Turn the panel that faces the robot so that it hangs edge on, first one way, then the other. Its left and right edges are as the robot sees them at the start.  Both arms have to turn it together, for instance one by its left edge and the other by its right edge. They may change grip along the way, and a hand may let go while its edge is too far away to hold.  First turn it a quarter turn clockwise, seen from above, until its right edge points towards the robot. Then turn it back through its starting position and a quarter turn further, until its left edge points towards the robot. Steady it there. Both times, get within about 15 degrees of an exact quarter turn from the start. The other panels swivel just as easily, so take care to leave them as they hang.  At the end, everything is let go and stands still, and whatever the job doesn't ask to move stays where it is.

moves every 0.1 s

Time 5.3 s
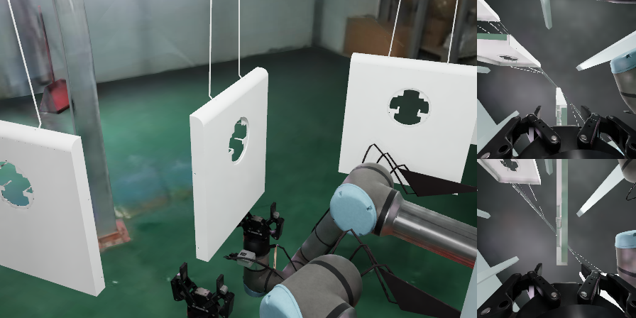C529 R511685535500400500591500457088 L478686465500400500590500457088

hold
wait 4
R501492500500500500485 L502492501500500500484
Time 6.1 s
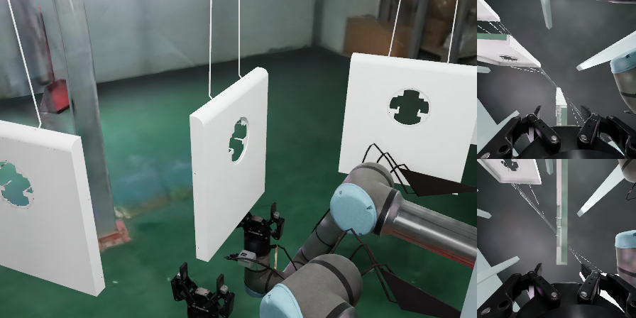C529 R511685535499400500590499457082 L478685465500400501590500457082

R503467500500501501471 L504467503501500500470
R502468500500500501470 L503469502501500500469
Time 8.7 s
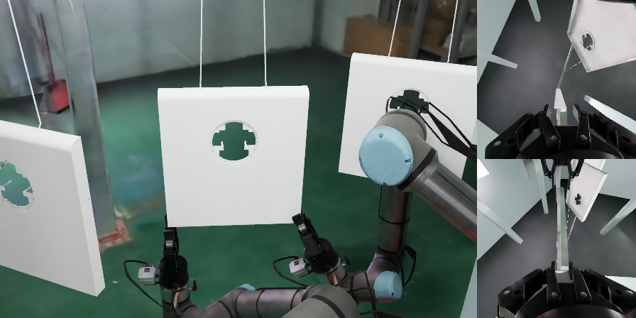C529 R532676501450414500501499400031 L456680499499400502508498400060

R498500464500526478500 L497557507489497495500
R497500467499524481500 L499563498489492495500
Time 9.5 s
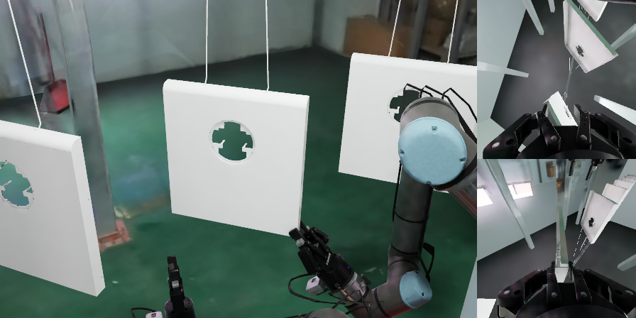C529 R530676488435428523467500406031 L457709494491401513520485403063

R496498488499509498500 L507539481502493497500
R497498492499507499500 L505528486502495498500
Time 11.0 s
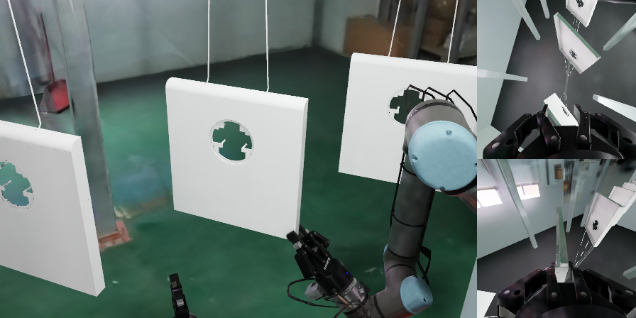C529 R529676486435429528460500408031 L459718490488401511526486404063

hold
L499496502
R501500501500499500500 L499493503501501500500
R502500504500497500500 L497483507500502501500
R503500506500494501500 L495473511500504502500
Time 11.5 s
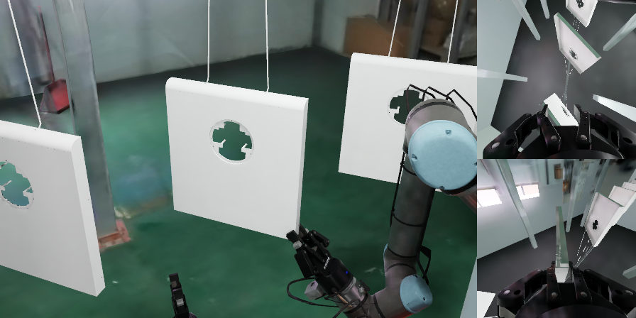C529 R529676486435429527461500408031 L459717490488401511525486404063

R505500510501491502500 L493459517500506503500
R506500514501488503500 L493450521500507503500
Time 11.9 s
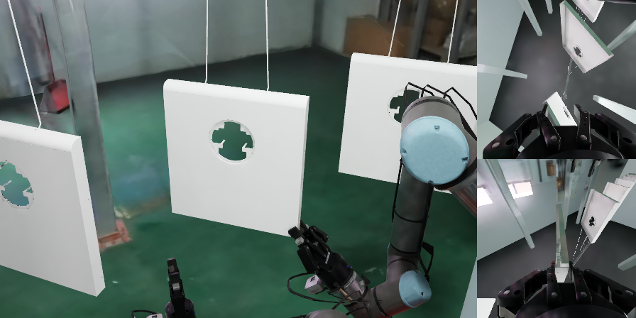C529 R530675489435427520470500405031 L457706494491401511520487403063

R508502528503478511500 L496428521506512504500
R508502531503475515500 L498423518508514505500
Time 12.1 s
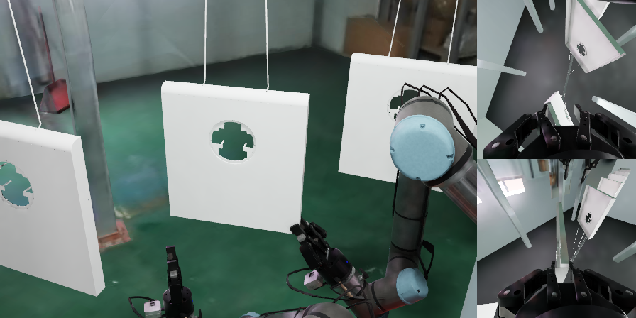C529 R531675493437424514479500402031 L456698497493401510516489402063

R507501536502472520500 L500425509510511506500
R506501539502469524500 L502428501511508507500
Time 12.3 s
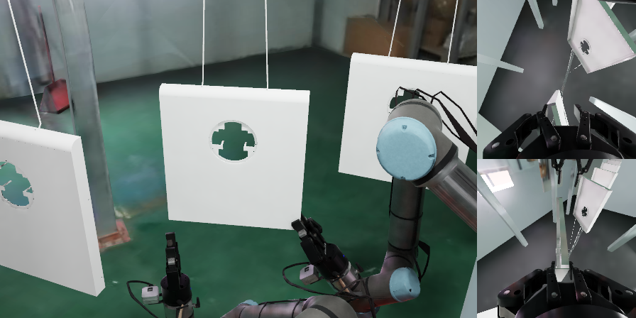C529 R532675497442419507490499401031 L456690499496400506511493401063

R503502543500467529500 L504439485508495506468
R501502546498465532500 L506450472506484504468
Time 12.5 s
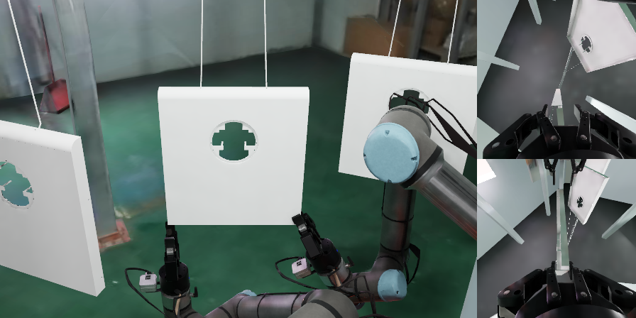C529 R532674502452412499503499400031 L457682498498400502511497401063

R497502548496463533500 L510465461503474503468
R494502549493462534500 L512478453502467501490
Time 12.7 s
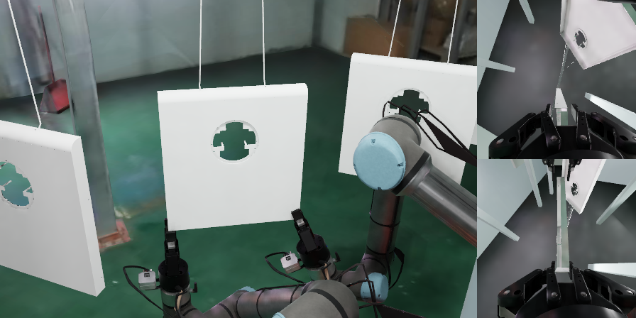C529 R532674508465407495519499402031 L458678494499400501521499402043

R489502549491461532500 L517487451501463501480
R485502549489460530500 L520492450500461501500
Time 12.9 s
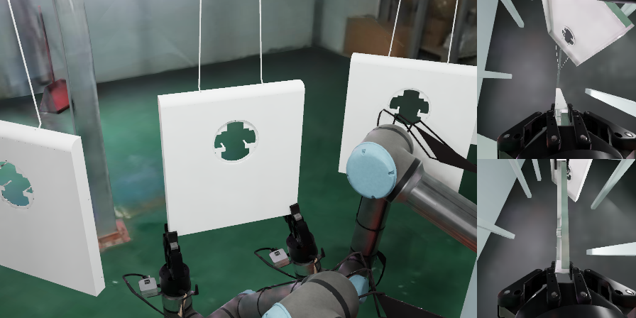C529 R530674514479402493534499406031 L459677487499400500535500406031

R479503548489459524500 L525493453500460501500
R475503546489459518500 L529494454500460501500
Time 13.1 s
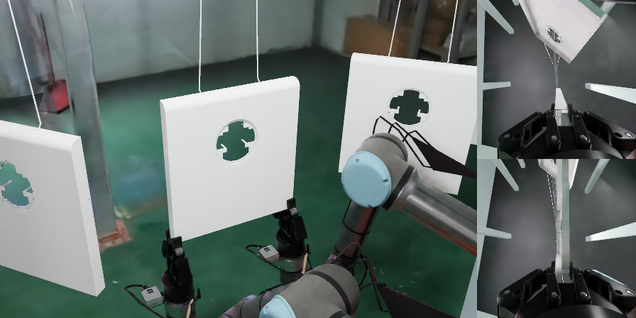C529 R528674520491400495550500413031 L462676482500400500550499414031

R469503544492459512500 L533495457500460501500
R465503541494459507500 L537495459500459500500
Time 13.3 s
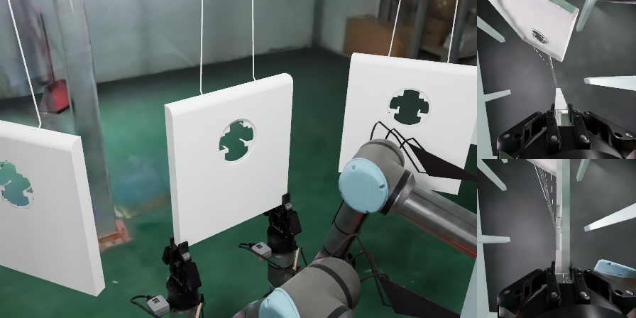C529 R525674525498400498564500423031 L466676476500400500564500423031

R461503537496459503500 L540495463500459500500
R458502534498459501500 L543495466500459500500
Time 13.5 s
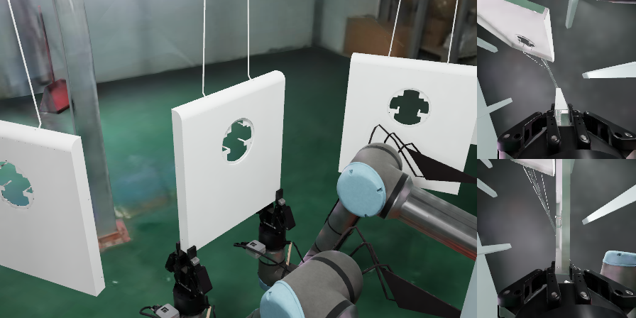C529 R520675530500400499576500435031 L470676472500400500576499435031

R455502530499460500500 L546496470500460501500
R453502527499460500500 L548496474499460501500
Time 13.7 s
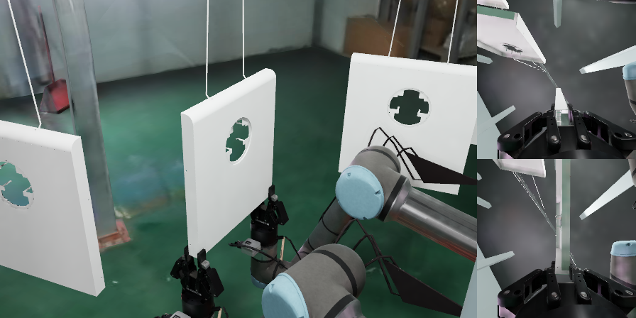C529 R515675533500400500586500449031 L476676468500400501586499449031

R451502522500460500500 L550497479496460502500
R449502519500459500500 L552497483494460503500
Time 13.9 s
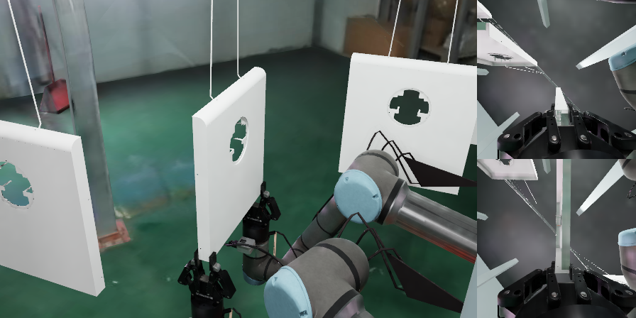C529 R509674536500400500593500464031 L482676465500400502594499465031

R448502513500459500500 L553497488490460503500
R447503509500459500500 L554497492487460503500
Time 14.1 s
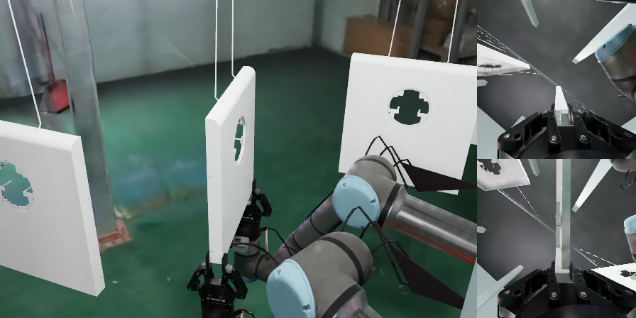C529 R503674538500400500598501481031 L488676463500400506598499481031

R446503503500459499500 L554497498483460502500
R446503499500459499500 L554497502481460500500
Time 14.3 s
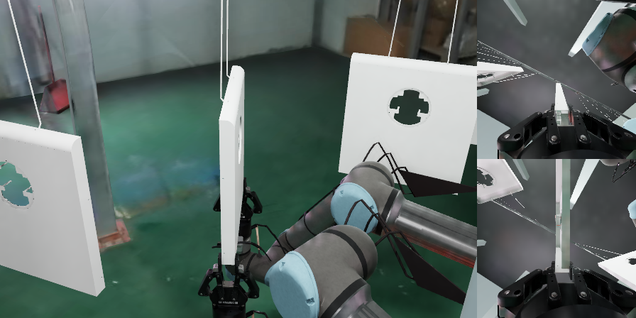C529 R496674539500400500600500498031 L494676463499401512600499498031

R446503493500459499500 L554497507479460498500
R446502489499460499500 L553497511478460497500
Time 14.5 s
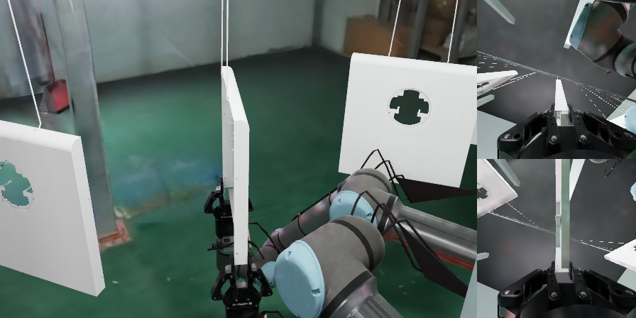C529 R490675539500400500599500515031 L501676463496402520599499515031

R448502484499460500500 L551498516478460495500
R449502480499460500500 L550498520478460493500
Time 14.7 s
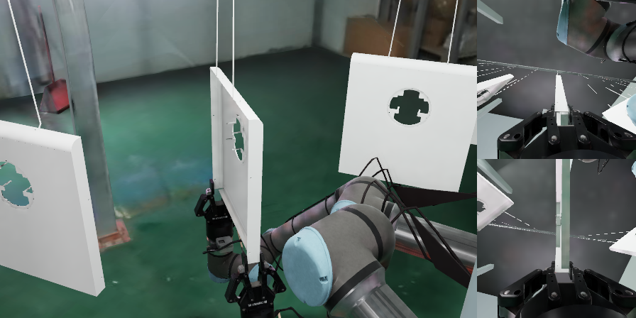C529 R483674537500400500595500531031 L507676465489405528595499531031

R452509476499460500540 L547499523479461491500
R455515473500461500540 L545499526480461490500
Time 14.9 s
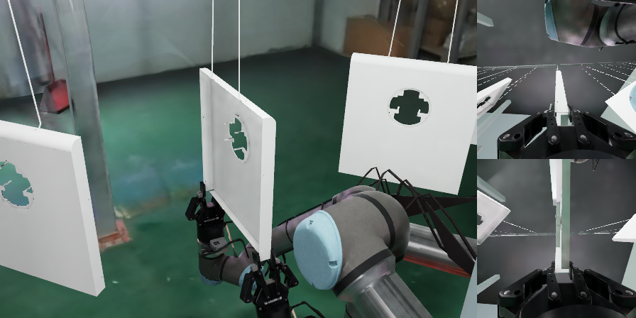C529 R477675535500400500589500547031 L513675468481408533588498547031

R463525482502471495540 L540499528483463490500
R471534492505482491540 L537500529485464490500
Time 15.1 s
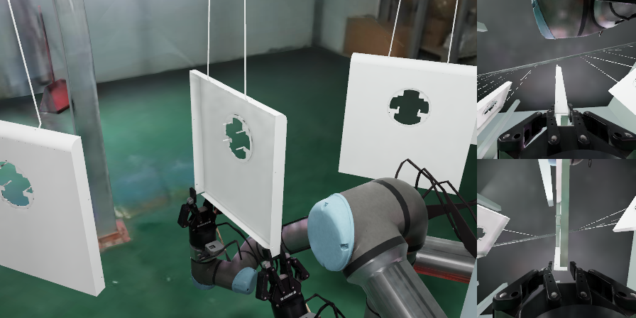C529 R472677532499400499581499558050 L518675471471411536580499560031

R481541508511497487540 L532500529488467491500
R490547521515508485530 L528500529491470492500
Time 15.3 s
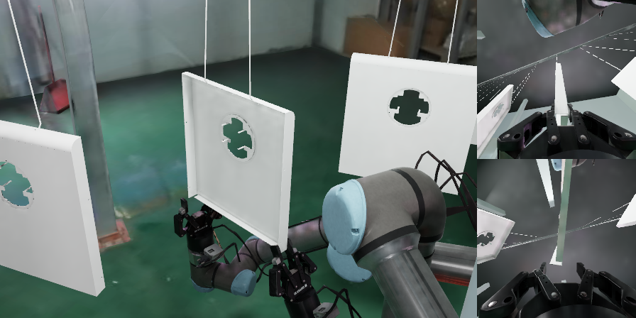C529 R469681532495400495579493561071 L522675475462414536570499571031

R498550534519518485517 L523500527493473493500
R504552541521523485517 L519499525495476495500
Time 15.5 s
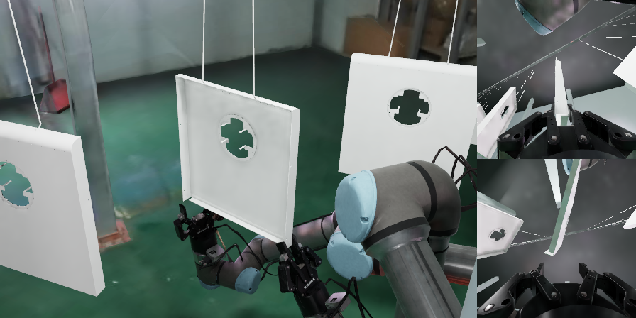C529 R469687536488401488582483555083 L525676478456417534561500579031

R509553543520525487508 L515499521497481496500
R512553543518525489500 L512499518498484497500
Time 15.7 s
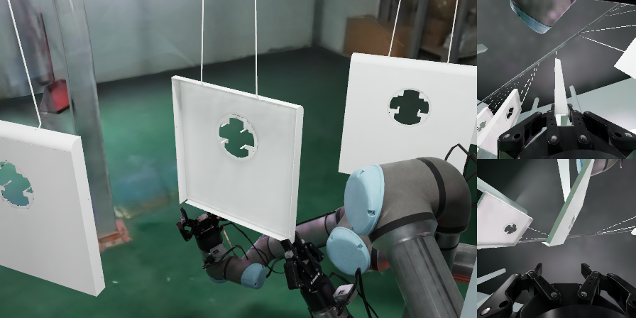C529 R470692541481404481586474544088 L527676481451418531554500584031

R514551540512520491500 L509498514499489498500
R514549537507516493500 L506498510500492499500
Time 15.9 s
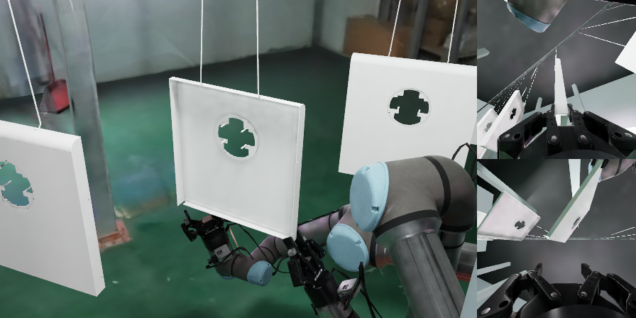C529 R471698546475406477588468534088 L528676482449419529549500587031

R511537527504510495500 L504498507500495500500
R508526517502506497500 L502498504
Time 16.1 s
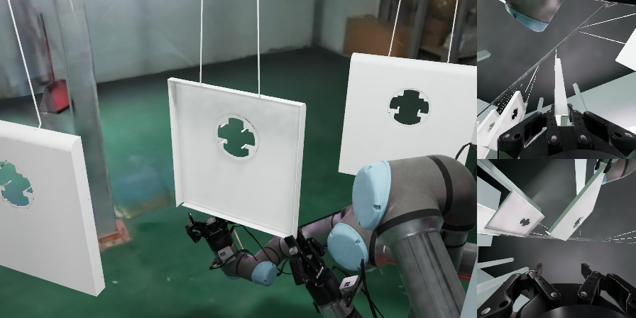C529 R473703550472407477589466529088 L528676483448419528547500588031

R505516509501503498500 L501499503
R503509504 L501499502
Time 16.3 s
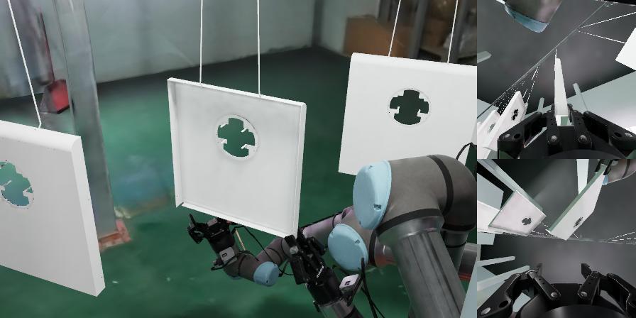C529 R473705552471407477589465528088 L528676483448419527546500589031

R502506501
R501504500
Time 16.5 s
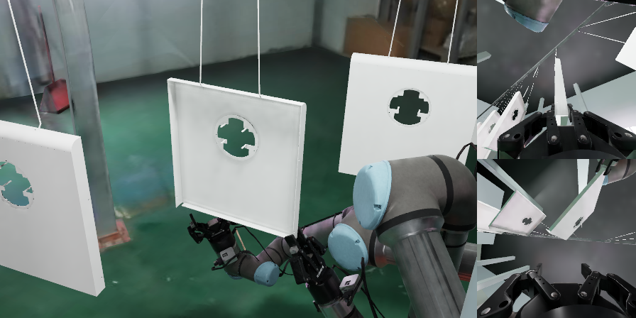C529 R473705552470407477589465527088 L529675484448419527546500589031

R501504500
R501504500
R501504500
R501503499
R500503499
R500503499
R500503499
R500503499
R500503499
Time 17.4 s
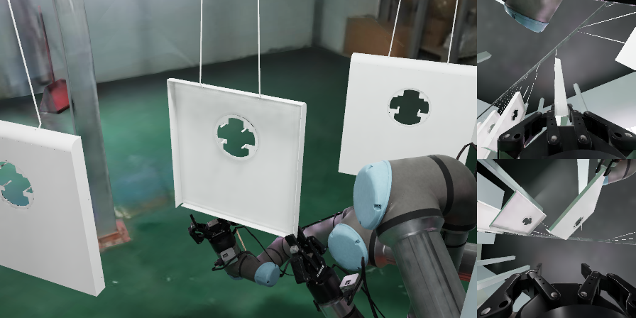C529 R474706552470407477589464527088 L529675484448419527546500589031

R500502499
hold
